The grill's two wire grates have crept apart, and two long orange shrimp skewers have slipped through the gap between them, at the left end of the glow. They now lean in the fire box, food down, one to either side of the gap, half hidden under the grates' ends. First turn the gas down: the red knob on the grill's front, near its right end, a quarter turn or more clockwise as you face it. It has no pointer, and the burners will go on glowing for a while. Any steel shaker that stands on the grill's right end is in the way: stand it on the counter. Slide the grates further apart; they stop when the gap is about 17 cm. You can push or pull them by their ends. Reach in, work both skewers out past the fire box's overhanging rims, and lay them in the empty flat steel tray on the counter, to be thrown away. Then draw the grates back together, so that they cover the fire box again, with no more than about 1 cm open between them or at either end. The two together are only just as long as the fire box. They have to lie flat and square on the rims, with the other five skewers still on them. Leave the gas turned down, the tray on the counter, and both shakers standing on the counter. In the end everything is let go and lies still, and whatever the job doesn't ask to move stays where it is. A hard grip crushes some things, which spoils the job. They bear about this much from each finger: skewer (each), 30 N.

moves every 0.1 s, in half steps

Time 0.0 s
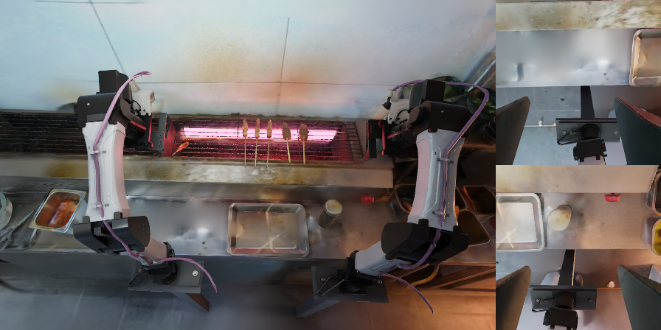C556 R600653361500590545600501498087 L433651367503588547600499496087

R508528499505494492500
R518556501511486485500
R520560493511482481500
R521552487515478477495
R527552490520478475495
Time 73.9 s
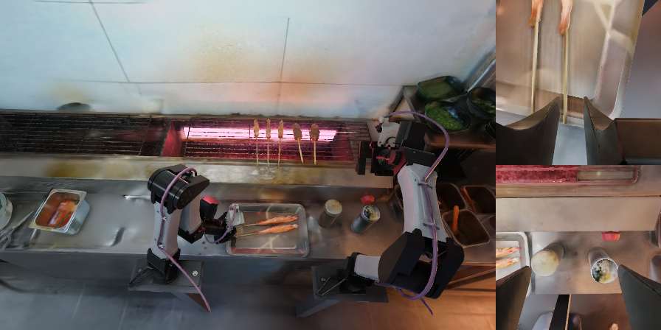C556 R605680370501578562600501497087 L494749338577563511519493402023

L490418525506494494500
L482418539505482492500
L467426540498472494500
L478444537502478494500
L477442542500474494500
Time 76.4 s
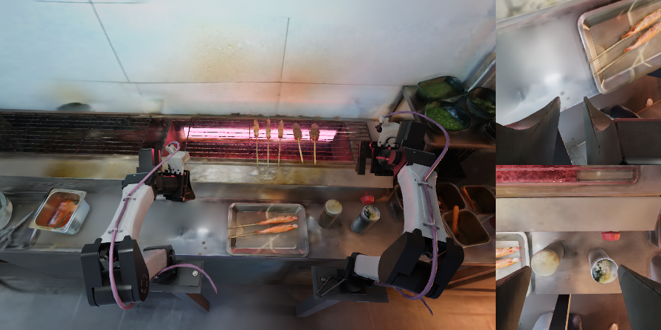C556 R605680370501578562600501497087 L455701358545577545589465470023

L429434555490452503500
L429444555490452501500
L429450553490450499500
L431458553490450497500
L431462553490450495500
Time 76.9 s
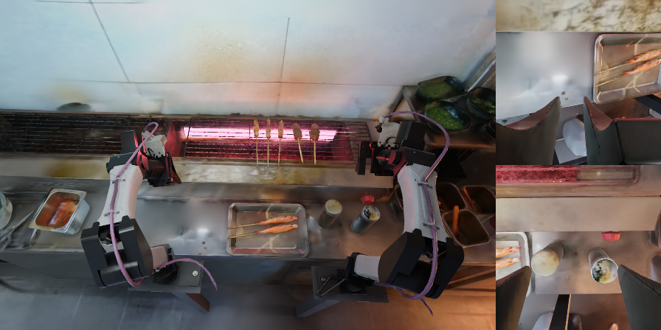C556 R605680370501578562600501497087 L443693367533581549592462502023

L431470554490450493500
L429476557490450493500
L432482558491450491500
L432486558491448491500
L430488561493448488500
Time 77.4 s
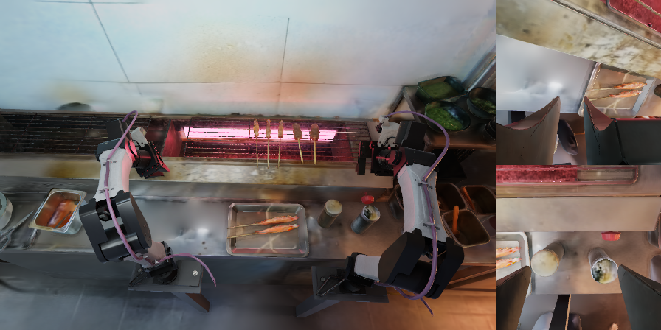C556 R605680370501578562600501497087 L431693376524584549584457533023

L428488565493448490500
R518506523498500500494 L428486565495450490500
R535512548496500498494 L432486562495452492500
R538510554498500498488 L443484550498460496500
R546506559500500496488 L443486548498460496495
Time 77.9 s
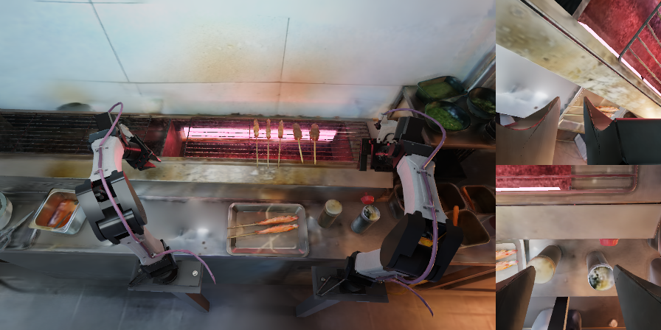C556 R608684375501581559600501497075 L421694385517586549567454558023

R550498565502498496488 L439486552498460494495
R546496559502498496488 L443488546498464496500
R546502559500498498488 L441490546496462494500
R548502565500498498488 L439490548496460494500
R544500559502498498488 L445490542496464496500
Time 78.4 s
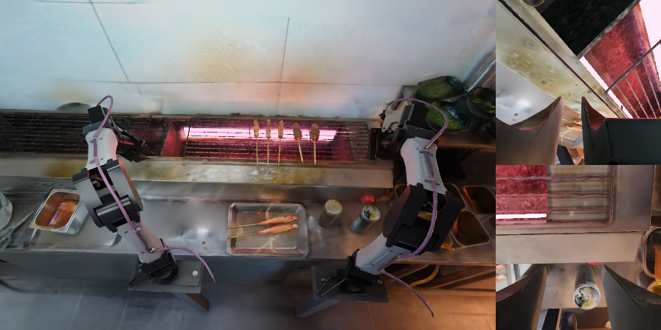C556 R616686387503582557600500496053 L413694393511587549550453572019

R544506557500496498488 L444492540494462494500
R548506563498496498488 L441492544494460494500
R544502557500496500488 L443492542496464496500
R544510555498498500488 L440496540494462494500
R546510559496498500488 L438494540494460492500
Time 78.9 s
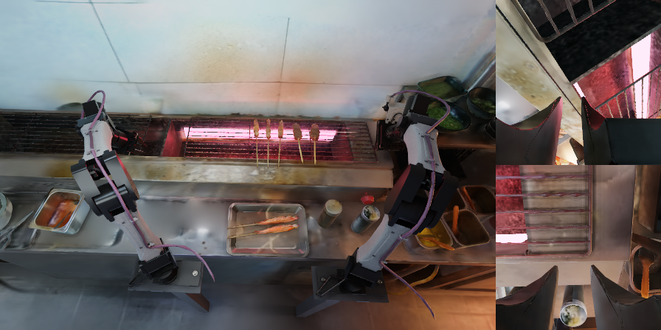C556 R624688399503583555600499496030 L406694400508588546531454583019

R542508555498496500488 L442494538496464496500
R544514555498496500488 L440496538494462496500
R544516555498498500488 L442496540494462494500
R540512556500498500490 L442496540496464496500
R529518542500498500492 L452506537496472498500
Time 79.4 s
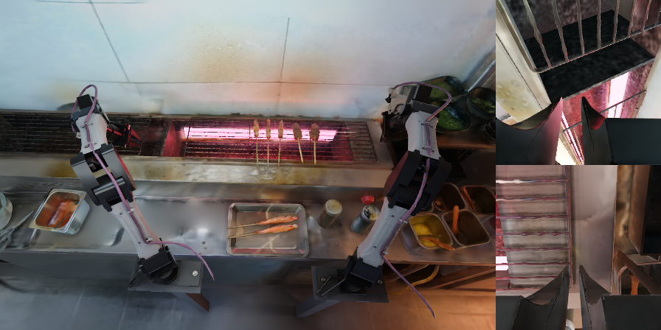C556 R631692410503585553600498496007 L399695407504590543511457590019

R522518535500498500494 L462508536496480502500
R518516529 L468510536498488504500
R516514525 L474510530498490504500
R511514519 L478508525498492504500
R511514517 L479506523500494504500
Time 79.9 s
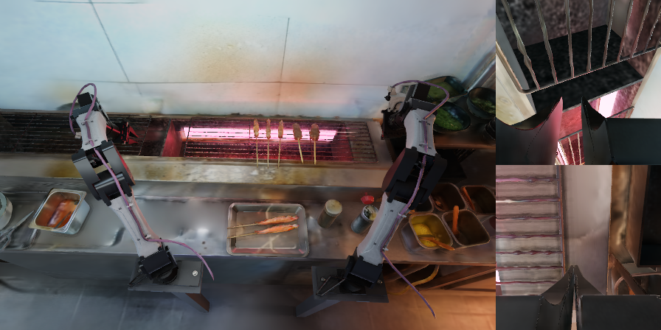C556 R633694415504584554600498496000 L395698412502591542504458591019

R509512515 L481506523500496504500
R509512515 L483506523500496504500
R509514515 L483504523500496504500
R507512514 L485502521500496504500
R505512510 L489500517500498506500
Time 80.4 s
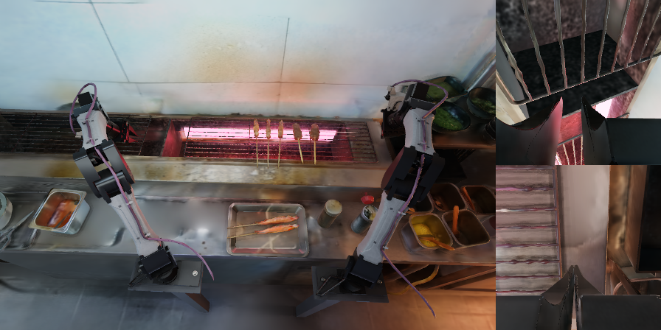C556 R634695418504584554600498496000 L394700415502591542502458591019

R504508506 L491498511498498506500
R504506504 L491498509498498506500
R504506504 L491498511
R504506504 L491498509
R504506504 L492500506
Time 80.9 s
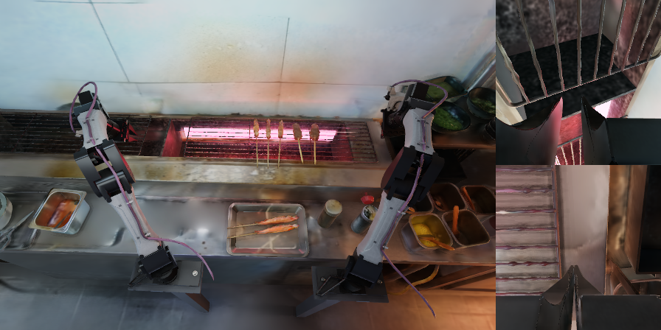C556 R634696418504584554600498496000 L393700416501591542502458591019

R502504502 L496500502
hold
hold
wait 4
R500516500498500502500 L500514500498500498500
R500528498496500502500 L500524500496500496500
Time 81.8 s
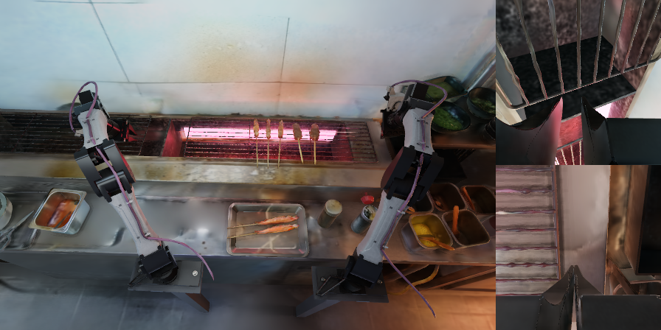C556 R635697418503585553600498497000 L392700416500591541502459591019

R502536498494500504500 L500530498494500496500
R502532498494500502500 L500520498
R502532496494500502500 L500514498498500498500
R500526496 L500510500498500498500
R500524496496500502500 L500514500
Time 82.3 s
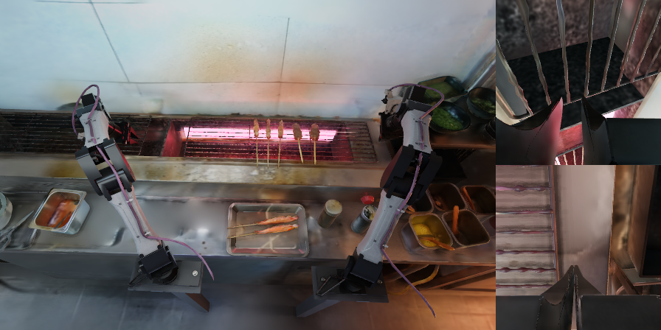C556 R635701418502586551600499497000 L393704416501592538502462592019

R500528496494500502500 L500518498496500496500
R500534494492500503500 L500518498
R500536494492500503500 L500516498
R500522494 L500510500
R500512494 L500506500
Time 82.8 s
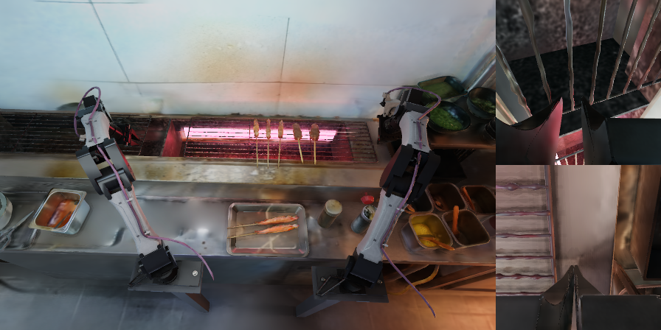C556 R635705418501587549600500498000 L393707416502593536501464593019

R500508494 L500506500
R500508494 L500506500
R500508494 L500506500
R500508496 L500506498
R500508494 L502508496
R500508494 L502508496
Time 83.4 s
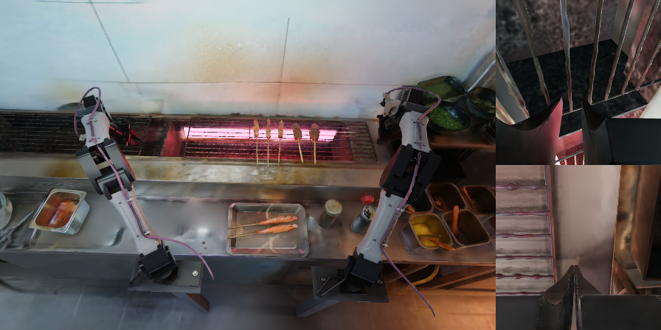C556 R635705418501587548600500498000 L392707416502593537501463593019

R500508494 L502506494
R500506496 L500502496
hold
hold
R484500501 L514500499
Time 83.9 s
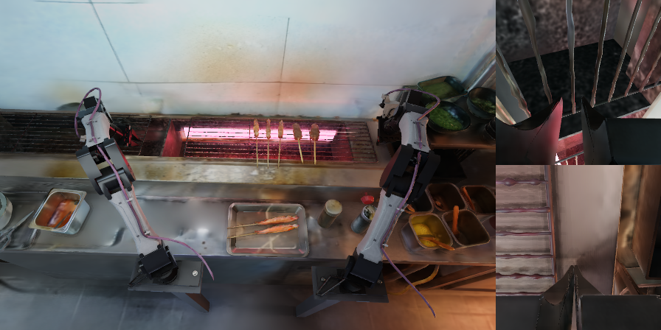C556 R634706418501588547600501498000 L393708416502593537501463593019

R468498502 L530500500
R452496501 L542496495
R442496498 L556488490
R426496499 L565486490
R418496501 L574484493498504494500
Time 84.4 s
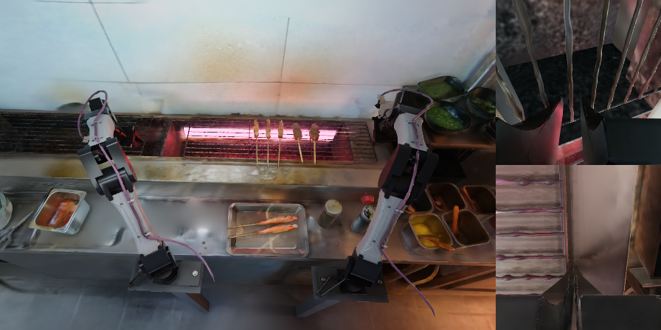C556 R631706418505587548600497496000 L395710416497593538501462593018

R416498501498500506500 L582484495497504492500
R400498502499498510500 L588484494497506490500
R402496502499496514500 L574486495497506490500
R394498505499494518500 L568484496499506490500
R394498507501494518500 L562482496501504492500
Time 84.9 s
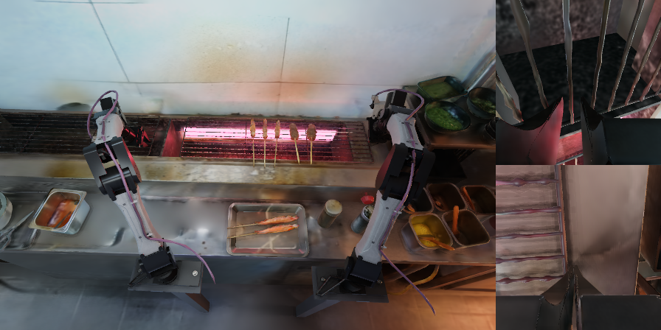C556 R627706417511588547599492493000 L402710416497593536501464593018

R394496507501494518500 L564480494501504492500
R398498507501492520500 L564480494499506490500
R400498506501490522500 L564482494499508490500
R402498506501490522500 L560482496501506490500
R400498508501490522500 L556480494501506490500
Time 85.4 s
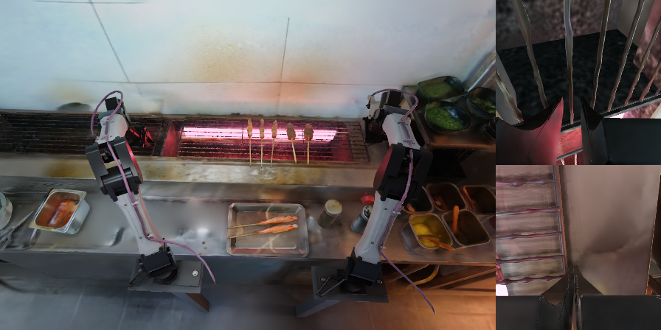C556 R624706417512587547599490492000 L405710416497593536500464593018

R396496509501490522500 L558480494501506490500
R390498507501488522500 L560482494499508490500
R386498507502488524500 L560482494499508490500
R388496509502486524500 L554480495501508492500
R400498508502488524500 L548480495501506492500
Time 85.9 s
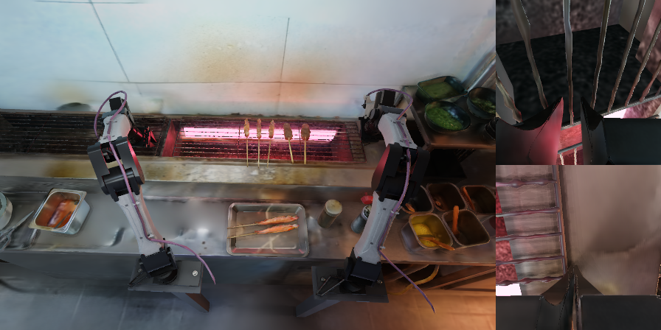C556 R621706417513587547599490492000 L408710416497593536500464593018

R412498506502490524500 L544478495501506492500
R416496505501490522500 L544480495501506490500
R418498505501490522500 L544478495501506490500
R418498505501490522500 L544478495501506492500
R418498503501490522500 L540480495501506492500
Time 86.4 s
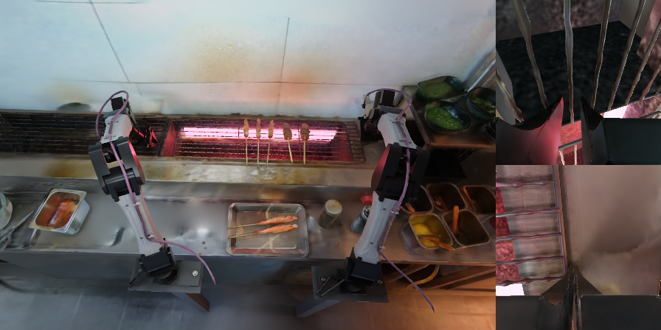C556 R620706417513587547599490492000 L410710416498593536501464593018

R418496505501490522500 L530482496501506492500
R418498505501488522500 L522482499502504494500
R418496505501488522500 L512486501
R418496505501488522500 L504488502
R418498505501488522500 L500490504
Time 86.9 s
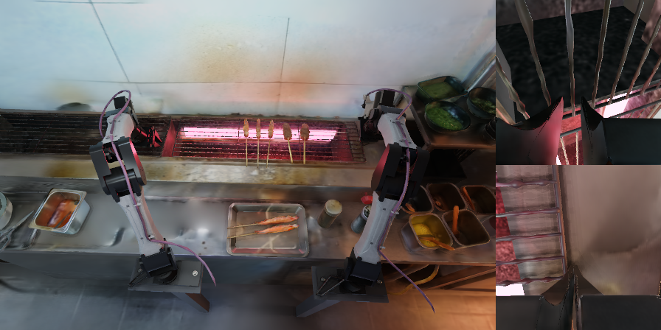C556 R620706417513587547599490492000 L414708415502594535501465594018

R418496505501488522500 L496492504
R418496505501488522500 L494494504
R418496505501490522500 L494494502
R418496505501488522500 L494494502
R418496505501488522500 L494496502
R418496505501488522500 L494496502
R418498505501488522500 L494498500
R418498505501490522500 L494498500
R418498505501488522500 L494498500
R418498505501488522500 L496498500
R418498505501488522500 L494498500
R418498505501488522500 L496498502
R418498505501488522500 L496500502
R418496505501490522500 L496500502
R394498505501488522500 L496500502
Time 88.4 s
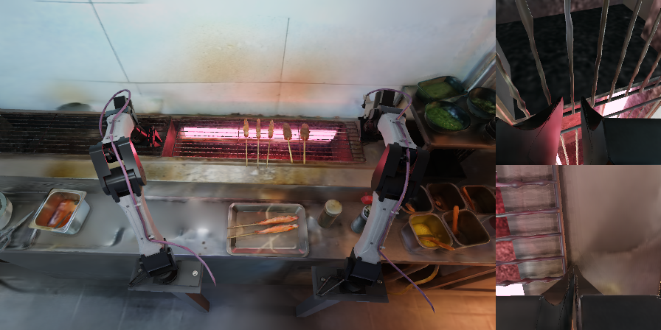C556 R620706417513587547599490492000 L414708415502594535501465594018

R370498506501488522500 L496500502
R354498505501488522500 L496500500
R348498508502488524500 L496500500
R368498506502490524500 L496500500
R392498503502492524500 L496500502
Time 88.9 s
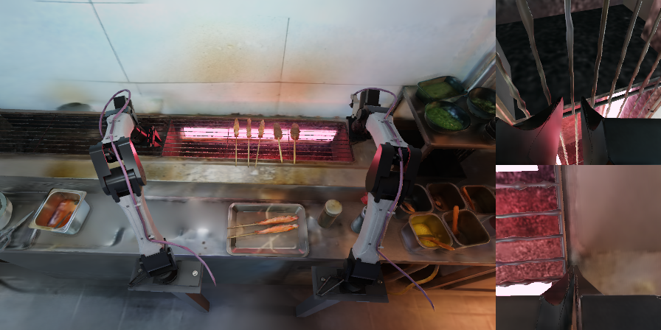C556 R610706418512587547599490493000 L414708415502594535501465594018

R410498500501494522500
R408498500502492524500
R436496500499490522500 L478498501
R464494498499488522500 L458496503
R490494499501488522500 L458474495
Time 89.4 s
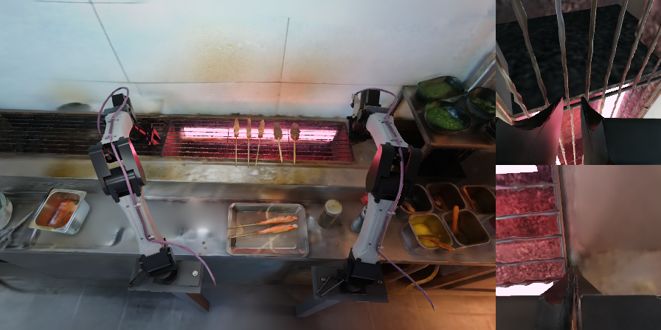C556 R610706418511587548599492492000 L413705416502593536501464593018

R518492501501488520500 L461462480
R536488500501490516500 L470454472
R556482502503494508500 L478438473502506502500
R546458499504494504500 L487436483508516507507
R524434492504494502500 L493444488513526513507
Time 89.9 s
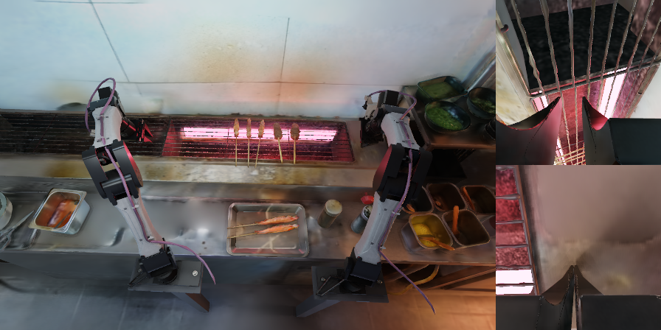C556 R618705414503590544600500494000 L410694411502593536503464593022

R501414492508494501507 L501464490511536517516
R495404492514494499507 L507482490509542521513
R491402485520496499531 L511490491510548523520
R489394479526498496528 L516494493510550525513
R482400469528498498540 L521502489508552526520
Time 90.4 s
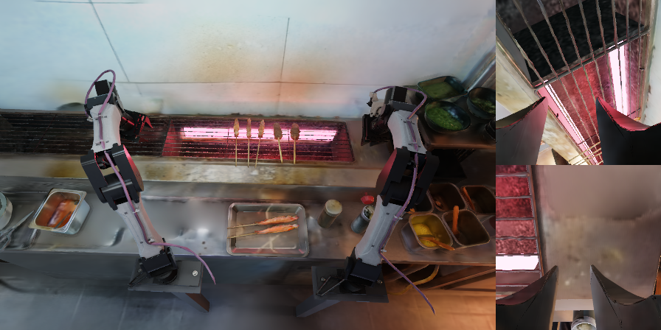C556 R618698410501589546600501496031 L410687411500590544527458587049

R478420469526498498528 L519508489506550524513
R482444475518498501518 L513512487501538518507
R482454477516498501530 L509512489501534516513
R485458481514498501528 L507514492501530514513
R485454481514500501516 L509514491501528512507
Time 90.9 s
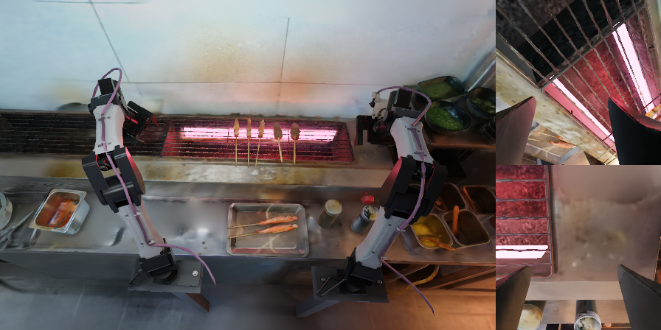C556 R615691405501585553600500497087 L413685410500588548551459575074

R487448487516500499500 L509512491501526510500
R489452489516500499500 L507514492501522508500
R490456493514500501500 L510512493503526512513
R490462497510500501500 L512510493503530514513
R492464499510500501500 L516508493503534516507
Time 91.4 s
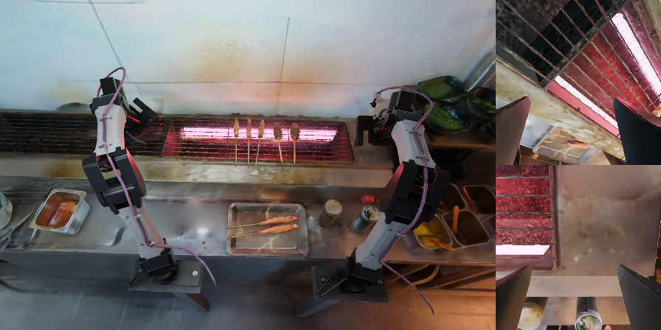C556 R615689403501583556600500498087 L415683410501586551564460566086

R494466498510500501500 L510510493503526512500
R494466498510500501500 L506516494500518506500
R494464500510500501500 L502520494498510502500
R496466500508502499500 L500522494496506502500
R496478502 L500520494496506502500
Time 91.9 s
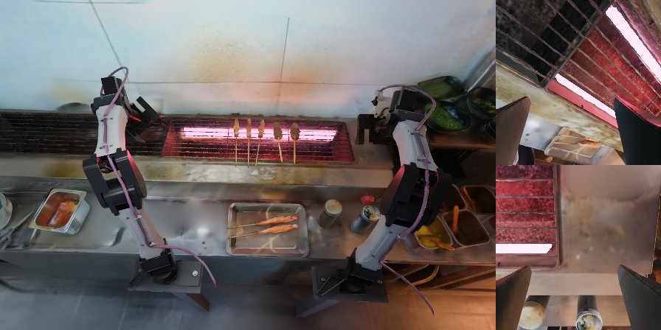C556 R614686402501581559600500498087 L416683410502585552570461560086

R498490502 L500520494496504502500
R498496504 L500518496
R498496504 L500512498
R500496504 L498506500
R500496504
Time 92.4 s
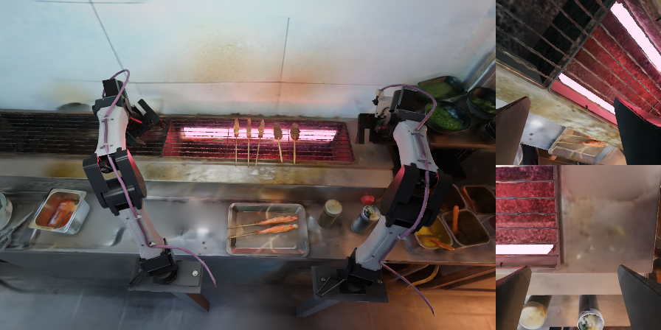C556 R614685402501581559600501497087 L416685409502586551571463559086

R500496504
R502496502
hold
hold
hold
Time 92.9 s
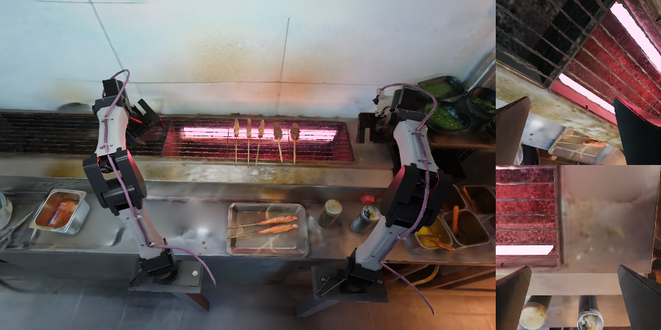C556 R614685403501580560600501497087 L416685409502586551571463559086

hold
hold
hold
hold
hold
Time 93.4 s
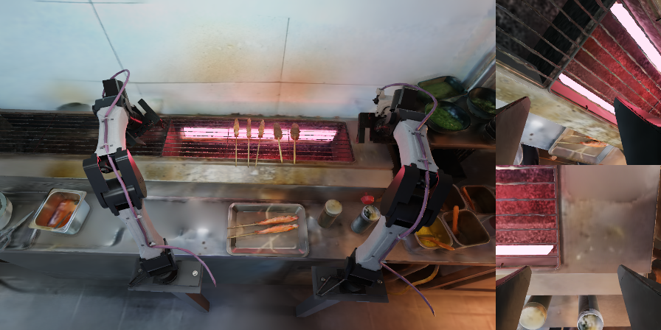C556 R614685403501580560600501497087 L416685409502586551571463559086

hold
hold
hold
hold
hold
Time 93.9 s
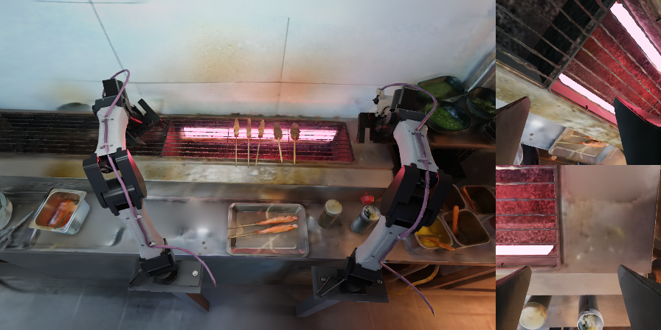C556 R614685403501580560600501497087 L416685409502586551571463559086

done
